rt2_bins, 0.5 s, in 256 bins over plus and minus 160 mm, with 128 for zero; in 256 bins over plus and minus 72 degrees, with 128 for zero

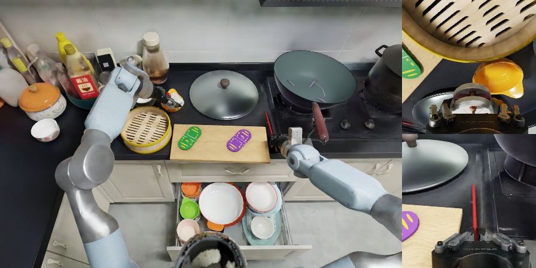R 619 -304 9, 77 6 -64, 7 -100 0, 5. L 741 127 97, 39 -52 -76, 80 60 0, 66. Camera 2 18 891, 58 0 -82, 0 -100 0

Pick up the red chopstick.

0 128 128 128 128 128 128 255 161 147 106 128 128 141 194
